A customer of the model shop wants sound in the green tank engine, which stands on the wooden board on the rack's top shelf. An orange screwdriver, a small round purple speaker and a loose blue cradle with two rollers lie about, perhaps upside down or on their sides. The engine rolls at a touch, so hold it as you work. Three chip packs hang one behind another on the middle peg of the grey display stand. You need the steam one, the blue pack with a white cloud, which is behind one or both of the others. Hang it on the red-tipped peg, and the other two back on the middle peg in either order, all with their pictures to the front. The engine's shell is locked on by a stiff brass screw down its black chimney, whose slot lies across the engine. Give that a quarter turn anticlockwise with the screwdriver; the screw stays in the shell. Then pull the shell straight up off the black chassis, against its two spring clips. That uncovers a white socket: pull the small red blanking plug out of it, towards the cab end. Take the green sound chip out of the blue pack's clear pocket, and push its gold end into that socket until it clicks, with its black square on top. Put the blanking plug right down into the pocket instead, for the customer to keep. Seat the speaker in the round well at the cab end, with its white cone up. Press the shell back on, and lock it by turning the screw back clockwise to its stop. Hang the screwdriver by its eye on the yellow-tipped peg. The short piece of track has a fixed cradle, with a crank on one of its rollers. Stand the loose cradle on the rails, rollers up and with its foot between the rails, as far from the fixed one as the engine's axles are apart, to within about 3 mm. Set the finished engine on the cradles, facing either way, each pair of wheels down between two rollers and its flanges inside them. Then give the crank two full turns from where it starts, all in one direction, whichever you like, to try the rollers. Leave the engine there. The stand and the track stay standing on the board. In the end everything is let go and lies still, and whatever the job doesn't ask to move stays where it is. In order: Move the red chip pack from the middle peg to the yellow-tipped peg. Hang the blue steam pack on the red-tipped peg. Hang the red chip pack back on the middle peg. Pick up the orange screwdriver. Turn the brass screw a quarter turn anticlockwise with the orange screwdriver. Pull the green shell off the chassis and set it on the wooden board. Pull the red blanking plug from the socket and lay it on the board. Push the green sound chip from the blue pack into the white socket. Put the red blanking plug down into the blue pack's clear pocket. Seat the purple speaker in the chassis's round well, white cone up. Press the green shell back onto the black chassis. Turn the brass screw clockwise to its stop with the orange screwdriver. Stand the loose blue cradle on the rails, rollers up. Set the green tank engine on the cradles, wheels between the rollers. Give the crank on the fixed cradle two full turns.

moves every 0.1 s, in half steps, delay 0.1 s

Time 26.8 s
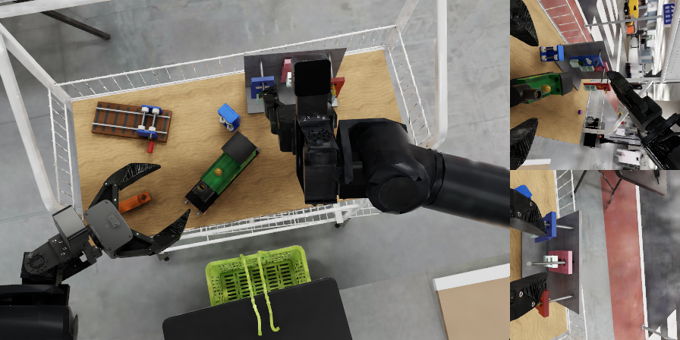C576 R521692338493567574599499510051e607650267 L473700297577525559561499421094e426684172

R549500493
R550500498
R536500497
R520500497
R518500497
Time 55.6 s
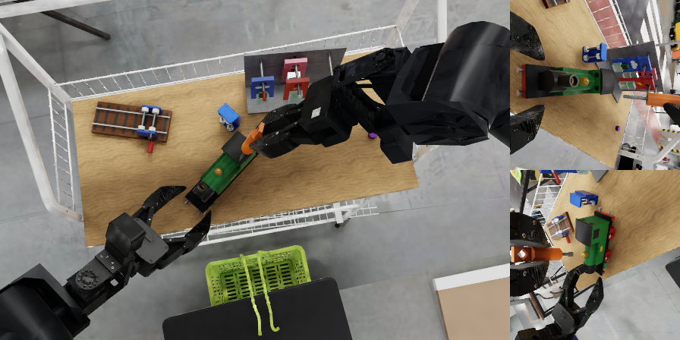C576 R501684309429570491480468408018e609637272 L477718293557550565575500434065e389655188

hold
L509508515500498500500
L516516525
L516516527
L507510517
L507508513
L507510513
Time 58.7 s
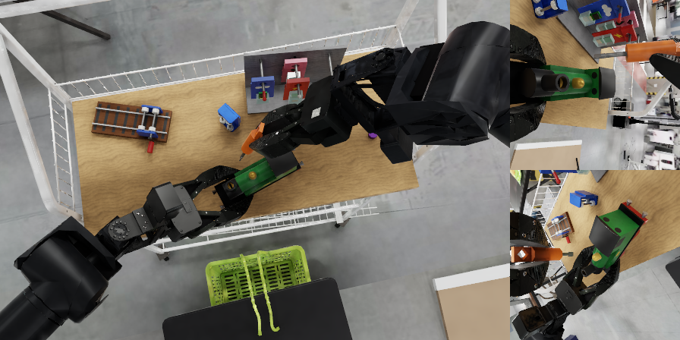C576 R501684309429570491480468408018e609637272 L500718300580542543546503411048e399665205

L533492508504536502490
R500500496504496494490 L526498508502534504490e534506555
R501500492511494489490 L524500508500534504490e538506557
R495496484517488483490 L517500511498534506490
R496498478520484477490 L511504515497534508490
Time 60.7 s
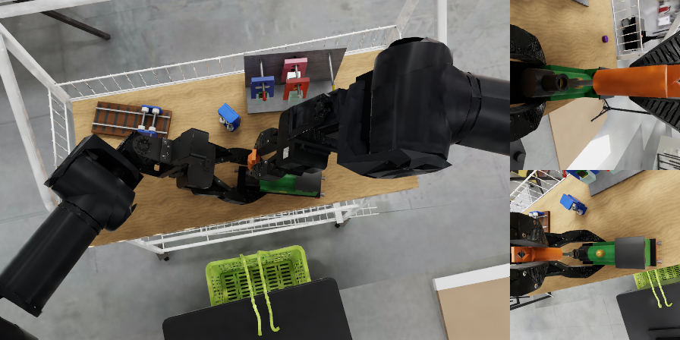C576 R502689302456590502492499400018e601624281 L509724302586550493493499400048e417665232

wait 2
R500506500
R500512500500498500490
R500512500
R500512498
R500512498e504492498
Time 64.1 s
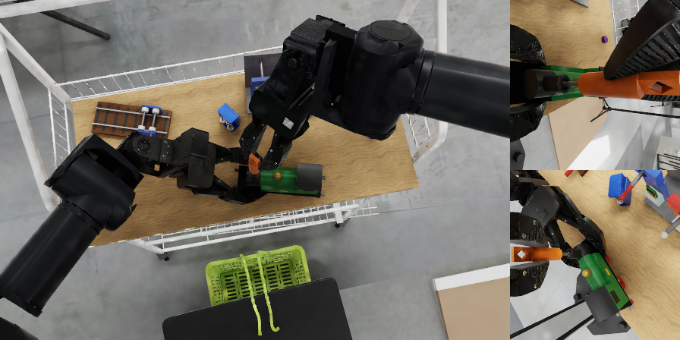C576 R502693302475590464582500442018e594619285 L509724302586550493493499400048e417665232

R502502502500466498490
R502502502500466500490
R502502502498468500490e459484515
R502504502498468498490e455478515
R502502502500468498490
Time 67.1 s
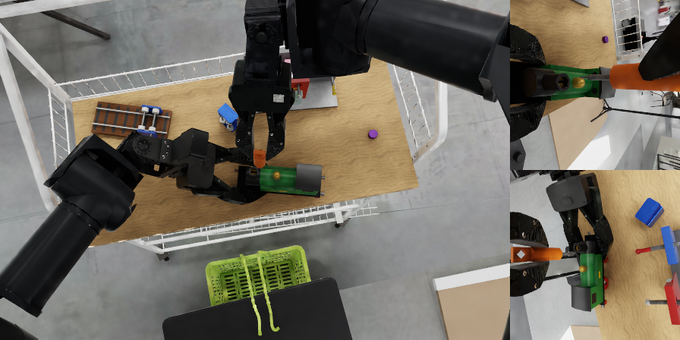C576 R504687303497589455599498490019e572602290 L509724302586550493493499400048e417665232

R515498509500538500490
R512496505500538502490
R508498505500538502490
R508498505498538502490
R508500505498538502490
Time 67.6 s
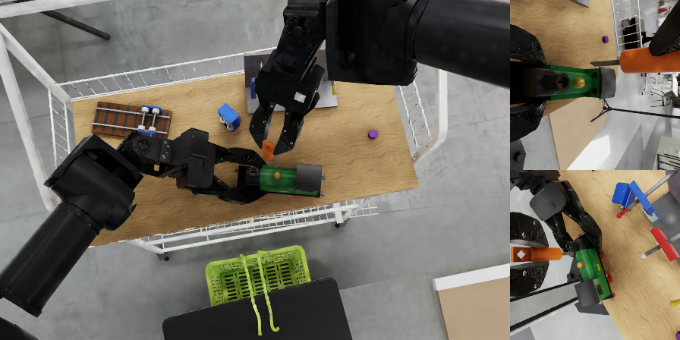C576 R508687307482590460590498456018e583594286 L509724302586550493493499400048e417665232

R508500507500538502490
R508500507500538502490
R510500507500538502490
R510500507500538500490
R510502507500538500490
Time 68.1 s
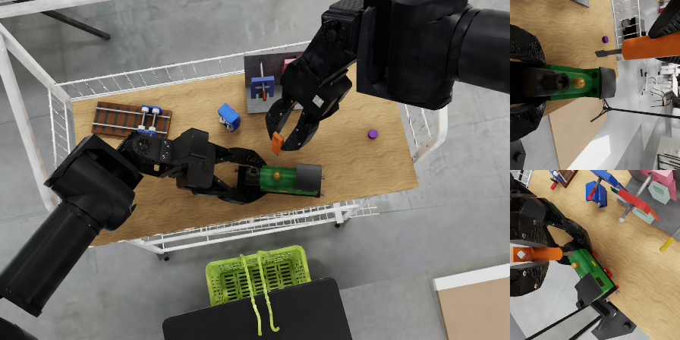C576 R512688310469590469568499427018e593590281 L509724302586550493493499400048e417665232

R510502507500536502490
R510504507498538502490
R510504507500538502490
R510504507500538500490
R512504507500538500490
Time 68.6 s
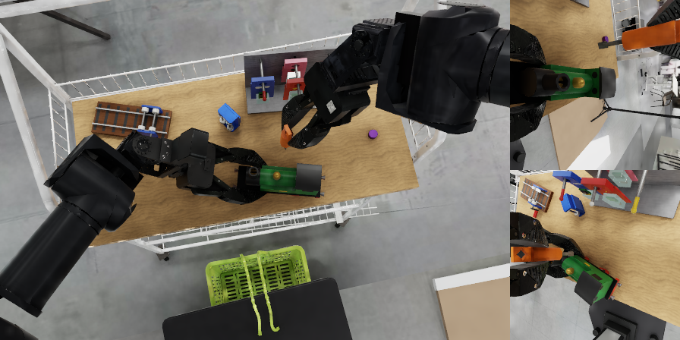C576 R516690313460590482538499407018e600589277 L509724302586550493493499400048e417665232

R511504509500538502490e527510486
R511504509500538502490e527514488
R507504509500536502490
R508506507500536500490
R511506509500538500490
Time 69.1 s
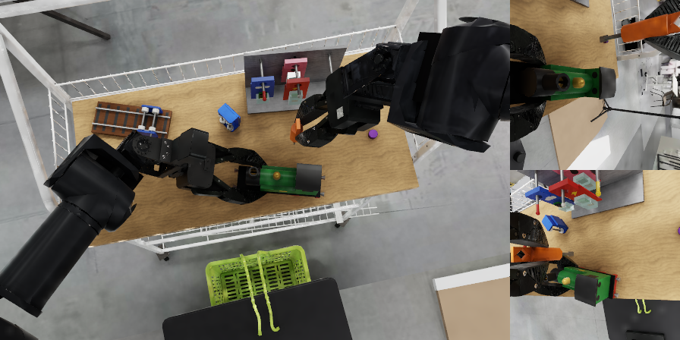C576 R521692316456590500499499400018e607591273 L509724302586550493493499400048e417665232

R509504511500538502490
R511506511500538502490
R511508509500538500490
R511510509500538500490
R511508509500536500490
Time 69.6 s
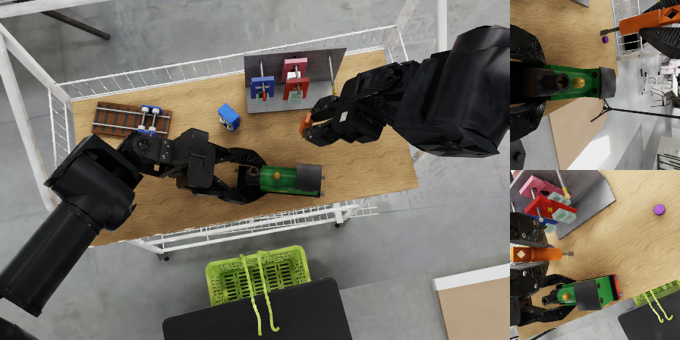C576 R524694319458590514467500406018e610593271 L509724302586550493493499400048e417665232

R511510509498536502490
R511510509500538502490e514526497
R513512509500538500490e514528497
R510512507498538500490
R509510509500538502490
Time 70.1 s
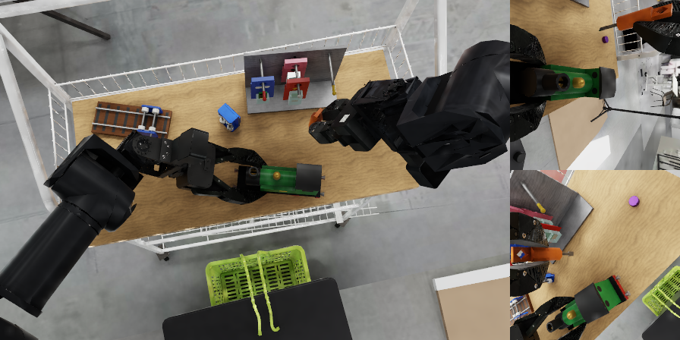C576 R529698323466590528436500423018e613597270 L509724302586550493493499400048e417665232

R511512509500538502490
R514516507498538500490
R514516507498538500490
R514516507500538500490
R516518505500538500490
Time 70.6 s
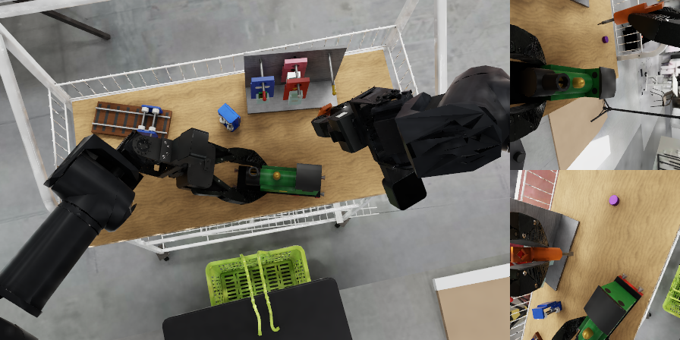C576 R533701326478589539413500451018e614601271 L509724302586550493493499400048e417665232

R514520503498536502490e502528506
R514520505498536502490e497528508
R510516505498532500490
R504512500498522500490
R498506504500510500490
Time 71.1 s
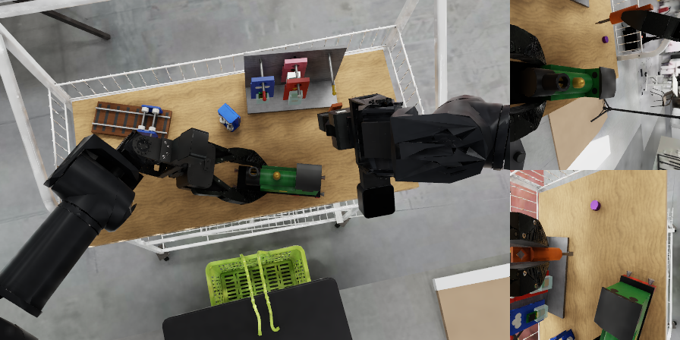C576 R537705329491589544402499481018e614606272 L509724302586550493493499400048e417665232

R497502508500506500490
R497500514498506500490
R499500516498506500490
R499500516
R498500506
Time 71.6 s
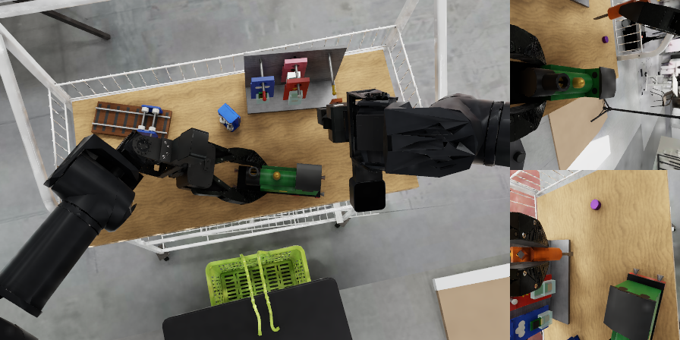C576 R538706331493589544401499487018e612607274 L509724302586550493493499400048e417665232

hold
R496500498
R496500498
R496500498
hold
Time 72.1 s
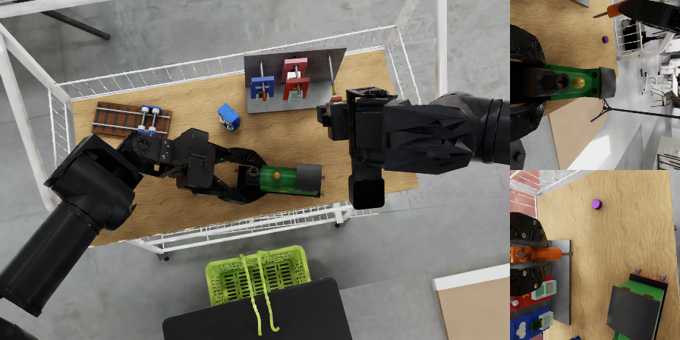C576 R537707332493590544401499487018e611607274 L509724302586550493493499400048e417665232

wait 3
R500500506502504502490
R501500510502506502490
R501502514
R499500520
R498500522
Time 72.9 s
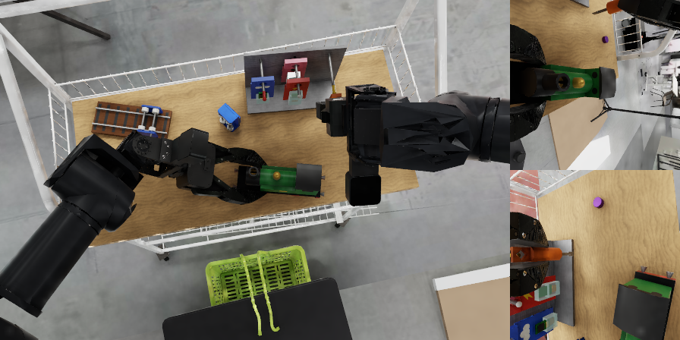C576 R537707335494589545401498489018e610607275 L509724302586550493493499400048e417665232

R499500518
R499502512
R499502512
R499504512
R499504514
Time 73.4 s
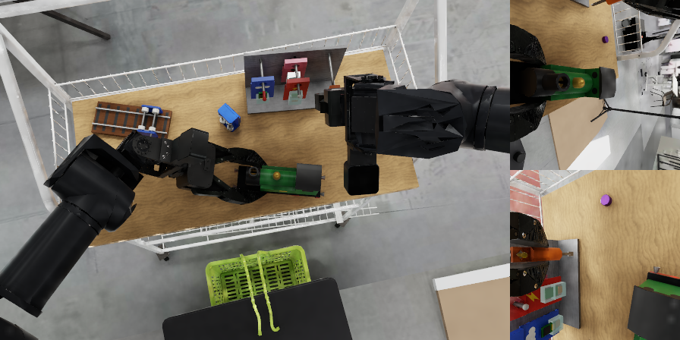C576 R537707338494589545401498489018e608606276 L509724302586550493493499400048e417665232

R499504512
R499502508
hold
hold
hold
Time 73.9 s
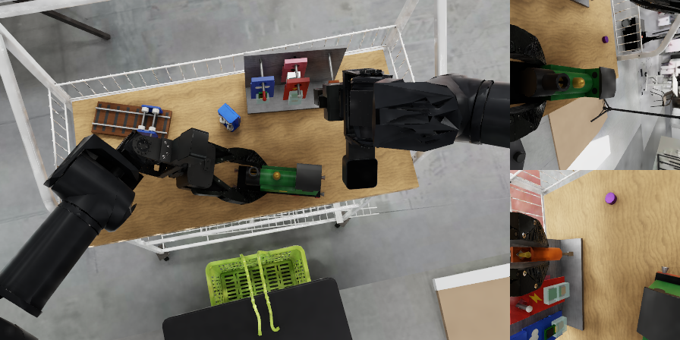C576 R537707340494589545401498489018e607606277 L509724302586550493493499400048e417665232

R500500500500500500518
R500500500500500500518
R500500500500500500516
R500500500500500500508
hold
hold
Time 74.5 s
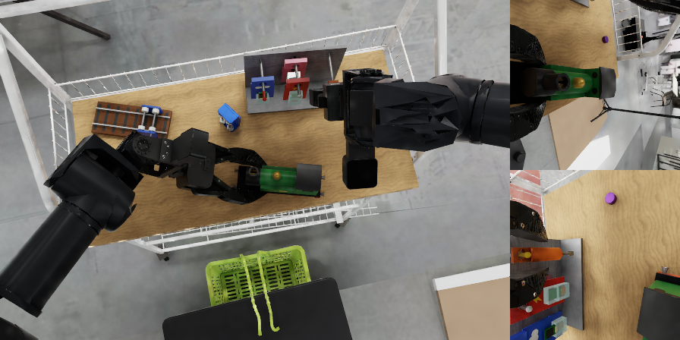C576 R537707340494589545401498489035e608606277 L509724302586550493493499400048e417665232

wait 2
R503478488
R504454476
R498432466500504504500
R497424458498510506500
R491450463493520510500
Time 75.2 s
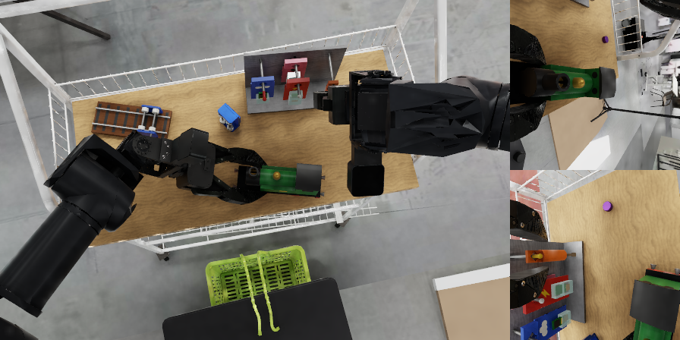C576 R538698334495590544400498493035e611604274 L509724302586550493493499400048e417665232

R482476475489528513500
R484494475487532515507
R484498477487532515507e502518502
R486502473485532513508
R486500475485534513505
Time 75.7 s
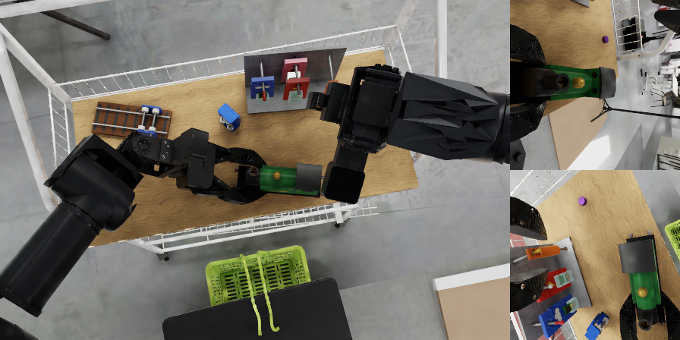C576 R534693327495594535403487521041e613605272 L509724302586550493493499400048e417665232

R484500477487532513505
R482502475487532513500
R484506475487532513505
R484506475487532513500
R484506475487532513506
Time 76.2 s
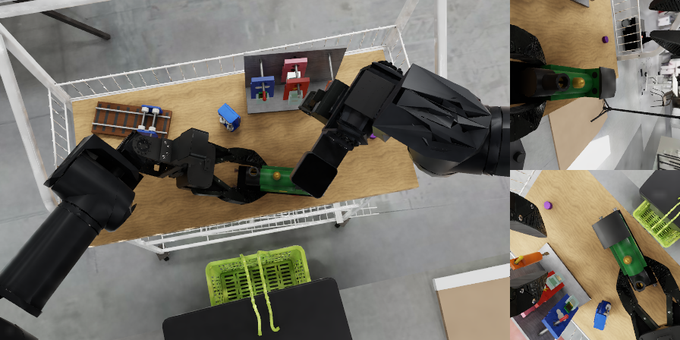C576 R531694321492597524417480552047e612608274 L509724302586550493493499400048e417665232

R482504475487532513500
R484506475487532513505e496524506
R484508477487532513500e498528504
R484512475485532515505
R484510477487532513500
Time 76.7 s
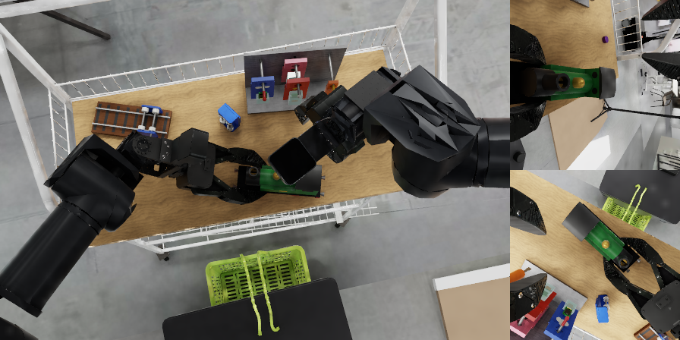C576 R527697315486598515440480577054e610612275 L509724302586550493493499400048e417665232

R484510475487532513506
R482510475487532513500
R484512477487532513505
R484512477487532513500
R486514477487532513500
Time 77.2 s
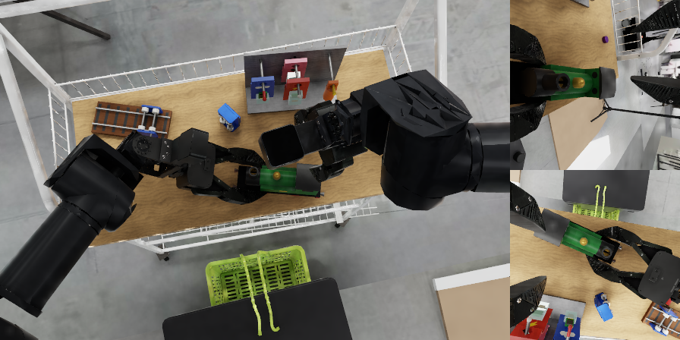C576 R523700309478597508469485594060e609619276 L509724302586550493493499400048e417665232

R483514479487532513500
R491510489491520507500
R493508491493516508500
R493510489493518508500
R493512489493516508500
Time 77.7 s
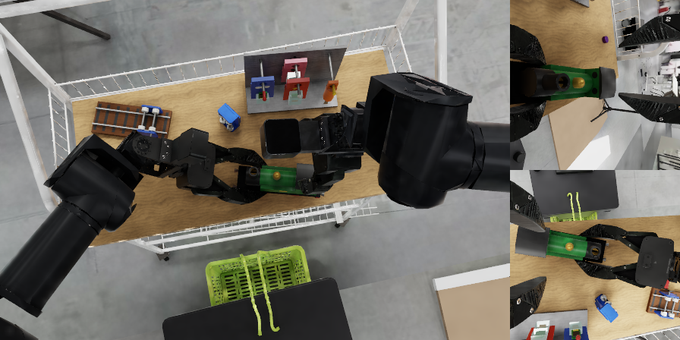C576 R520703304470595505491492599062e609627276 L509724302586550493493499400048e417665232

R492508493496514506500
R496508494494514504500
R495508492494514506500e502504498
R494508494496514506500e504500496
R500506500498510504500
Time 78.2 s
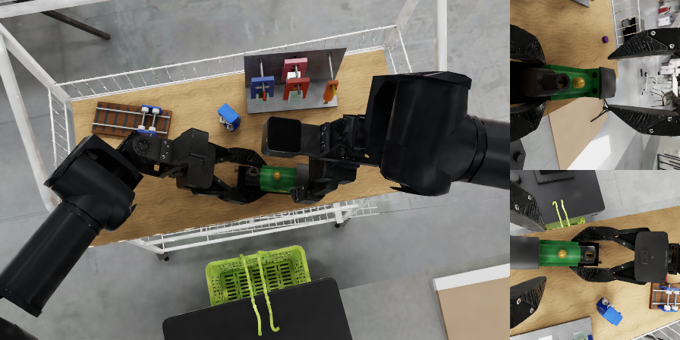C576 R518706301466594503504498600062e608632274 L509724302586550493493499400048e417665232

hold
R504502502
R504500502
R504500502
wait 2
R496514502498500500500
R488530499
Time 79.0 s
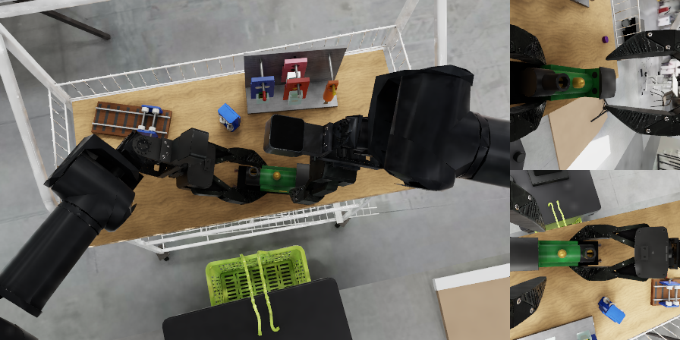C576 R518707302464593504508499600062e609633274 L509724302586550493493499400048e417665232

R482540495496498502500
R484534495
R490528497
R490520497e491496507
R492518497e493492508
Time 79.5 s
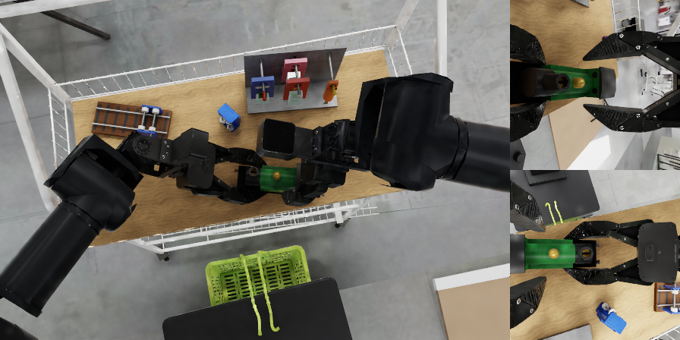C576 R514714301464593502507501600062e607636274 L509724302586550493493499400048e417665232

R494514502
R494514502
R494514502
R494516498
R494512498
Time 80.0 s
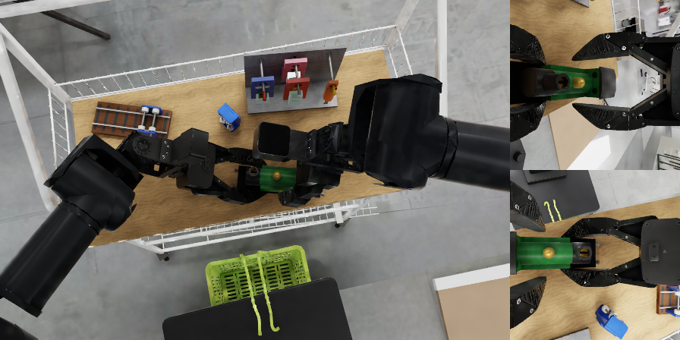C576 R513718301464593502507501600062e606636275 L509724302586550493493499400048e417665232

R496506498498498500460
R498502498498498500460
R498500500500500500460
R496500500500500500460
R496500500500500500460
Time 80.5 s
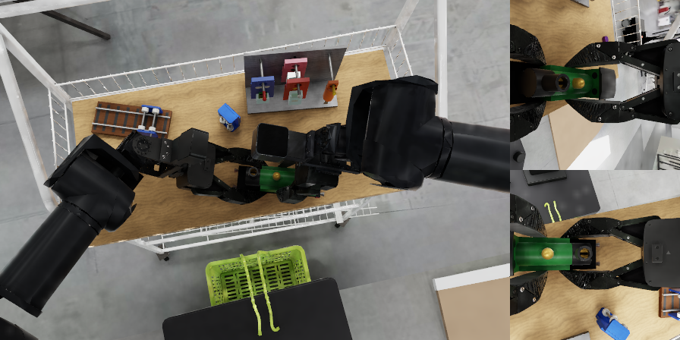C576 R513719301464593501506502600044e605636276 L509724302586550493493499400048e417665232

R498500500500500500460
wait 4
R498494500
R498488500
R500482500
R498476500
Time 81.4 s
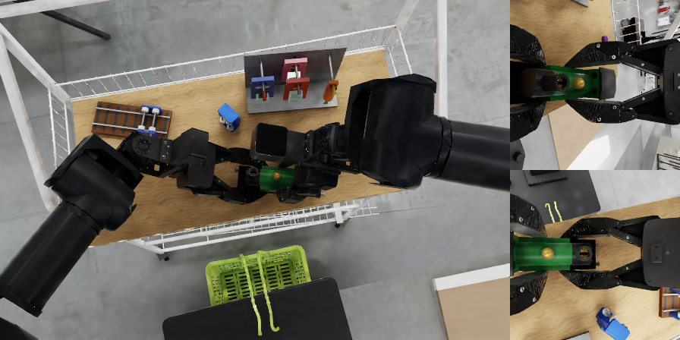C576 R513718301465593501507502600044e605636276 L509724302586550493493499400048e417665232

R498466500
R498458502
R502472506
R502490506e504486502
R504500500
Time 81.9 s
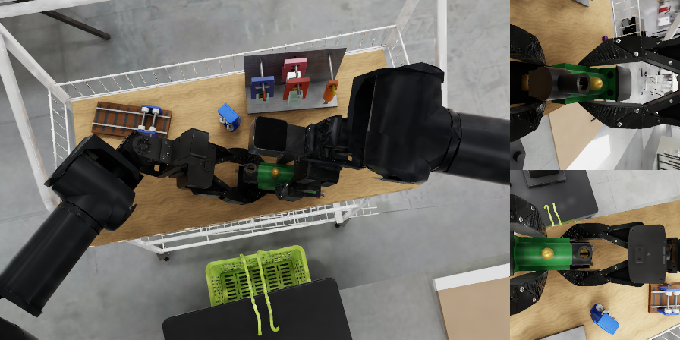C576 R512712301464593501506502600044e605634277 L509724302586550493493499400048e417665232

R506498502
R506498502
R504498504
hold
hold
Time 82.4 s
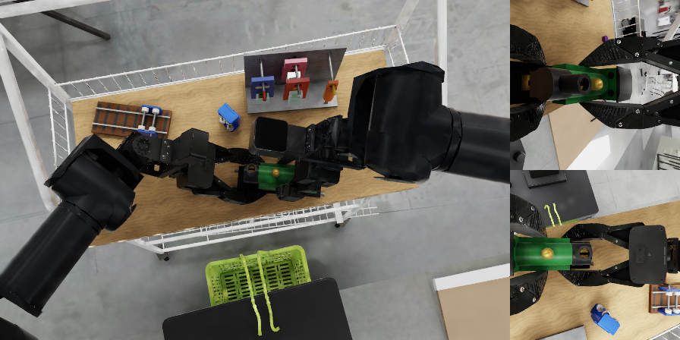C576 R512712301464593501506502600044e605632277 L509724302586550493493499400048e417665232

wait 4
R507484511500504500490
R515468521500510500490
R525466546502520500490
R532476558502526500490
R525488546500520500490
R521514540500518502490e510490495
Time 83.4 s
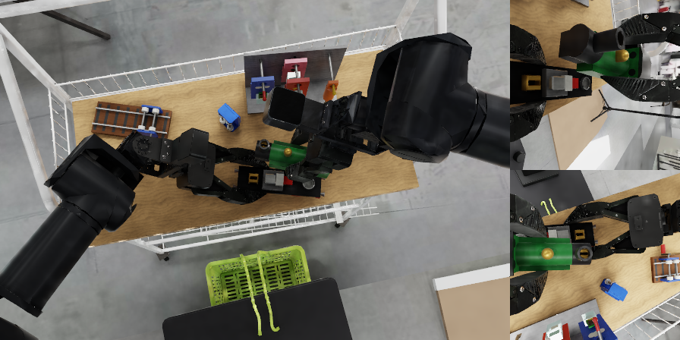C576 R518706310465593506520501598044e607630276 L509724302586550493493499400048e417665232

R525538542500520502490e511498493
R531540540500520498490
R522546532500516500490
R514552523498512500490
R517552517498510498490
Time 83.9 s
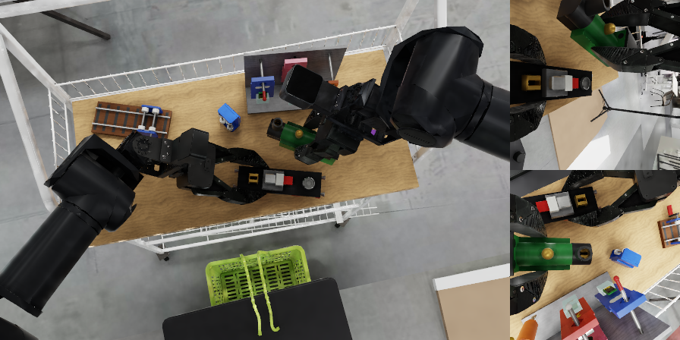C576 R524714319465593512535501594044e609631275 L509724302586550493493499400048e417665232

R507534513500506500490
R500528506
R498528502500502500490
R498528498
R498522498
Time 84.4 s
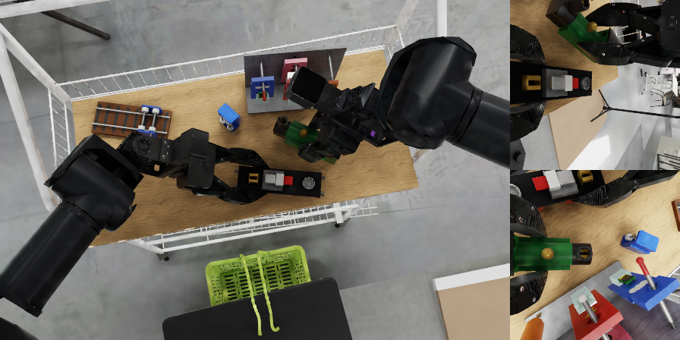C576 R526723322467593514540501592044e608635274 L509724302586550493493499400048e417665232

R498518500
R496512500
R496512498
R496514498
R496518496
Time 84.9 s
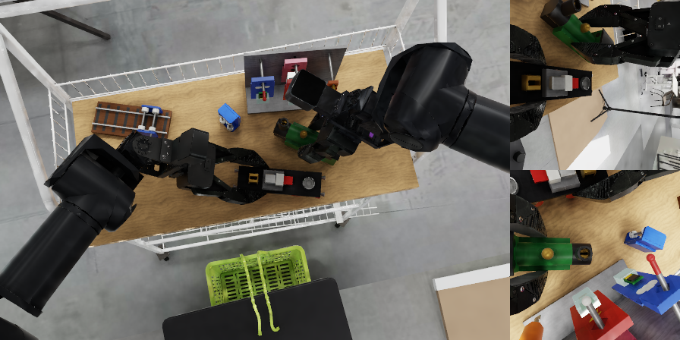C576 R526726323467593514540500592044e608636274 L509724302586550493493499400048e417665232

R496512496
R496506496
R494502498
R496502498
R496502498
R496500498
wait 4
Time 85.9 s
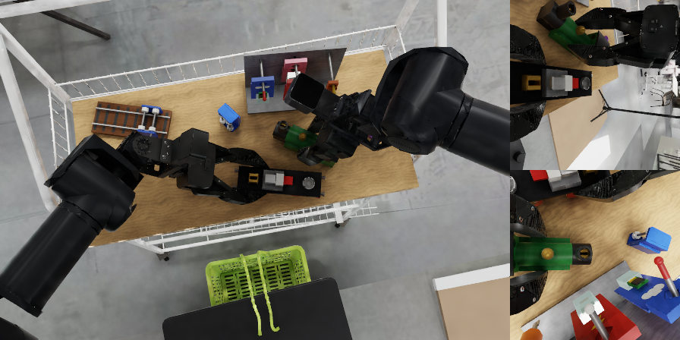C576 R526728322467593513540501592044e608637274 L509724302586550493493499400048e417665232

R498500500500502502517
R498500500500502502517
R502500502500500500515
R504502500500500500508
hold
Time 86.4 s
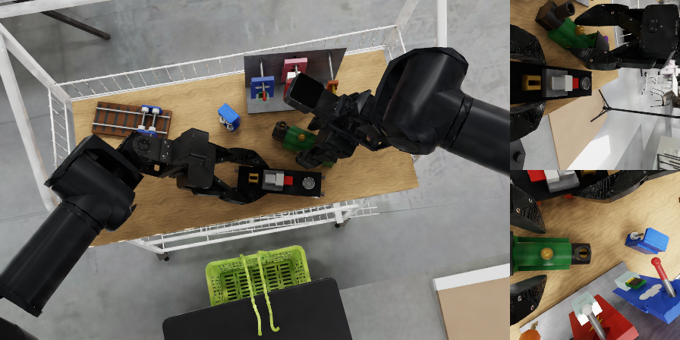C576 R525728322466593514540501592058e608637274 L509724302586550493493499400048e417665232

hold
hold
hold
R506480496
R512460495
R518430497
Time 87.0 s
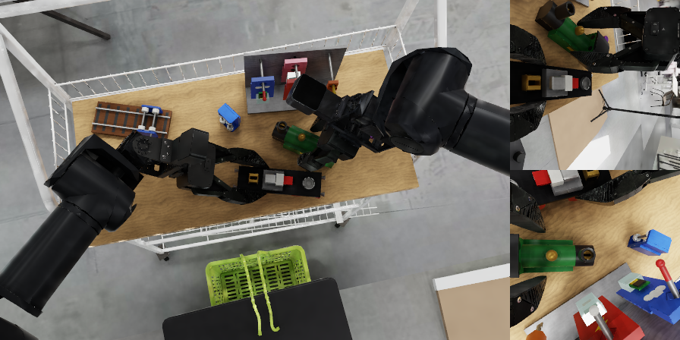C576 R527725321466593513540502592060e610635272 L509724302586550493493499400048e417665232

R523414492
R504424478505488510489
R485444463509478521489
R480470448506474523481
R480486446507474521486
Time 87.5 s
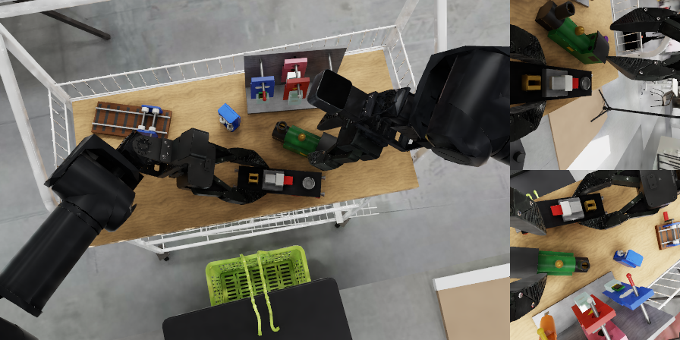C576 R528709316456589513531502595051e619628266 L509724302586550493493499400048e417665232

R489496463503486512491
R490504469503488510487
R486506471505486512489
R492512465501486510492
R494508475501490508500
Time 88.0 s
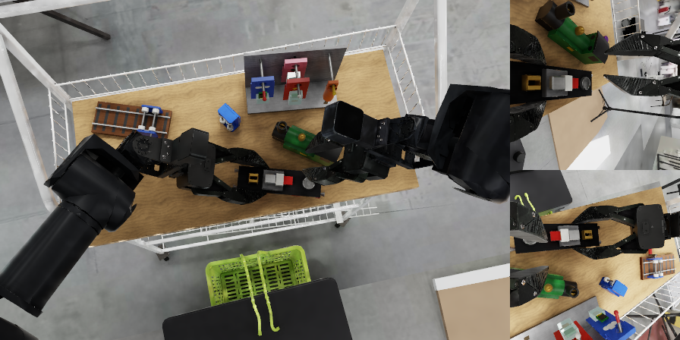C576 R524709307443582509516500599032e625626258 L509724302586550493493499400048e417665232

R495508486502494506500
R497510488502494504500
R497510488500494504500
R497510488500496504500
R499512490502496504500
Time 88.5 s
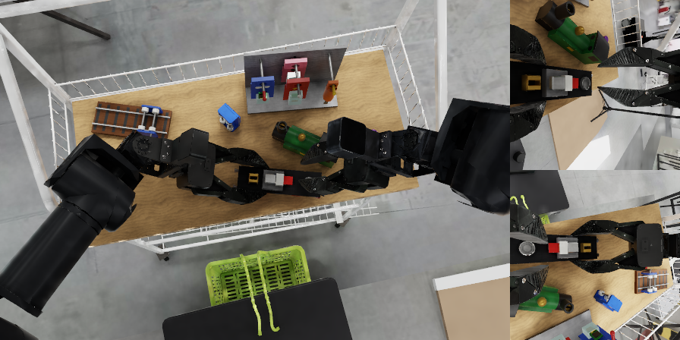C576 R522711302438578506509500600030e627627255 L509724302586550493493499400048e417665232

R499512490502494504500
R500508494
hold
hold
hold
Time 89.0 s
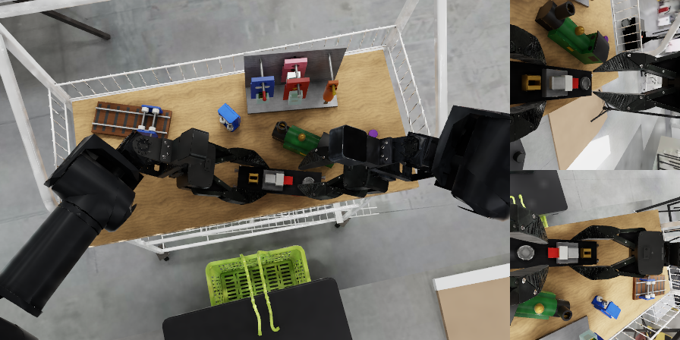C576 R522712301437577505507499600030e628627255 L509724302586550493493499400048e417665232

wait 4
R492508497498500502500
R486514495
R484516493498500502500
R484512497
R488512499
R488510499
